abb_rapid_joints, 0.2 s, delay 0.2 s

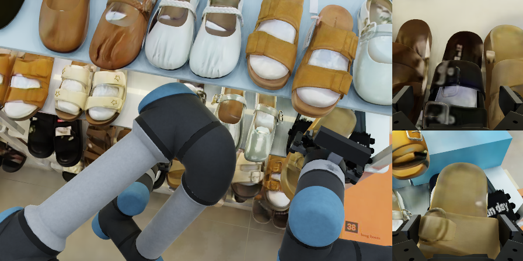R joints -178 -102 148 -181 -105 14, 424 -195 547, 70 -23 -68, -31 -95 0, 73. L joints -220 -8 137 -251 -61 -38, 448 239 131, 66 8 -74, 12 -99 0, 85. Camera 114 24 1300, 35 7 -93, 20 -98 0
T_ROB_R: MoveAbsJ [-178.3,-102.0,147.5,-180.9,-104.7,13.7], vmax, fine, tool0;
T_ROB_R: g_MoveTo 73.1;
T_ROB_L: MoveAbsJ [-219.7,-8.2,137.4,-251.1,-61.0,-37.6], vmax, fine, tool0;
T_ROB_L: g_MoveTo 84.8;

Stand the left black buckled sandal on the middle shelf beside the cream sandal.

T_ROB_R: g_MoveTo 34.1;
T_ROB_L: MoveAbsJ [-219.2,-4.1,133.7,-254.3,-59.8,-35.4], vmax, fine, tool0;
T_ROB_L: g_MoveTo 85.0;
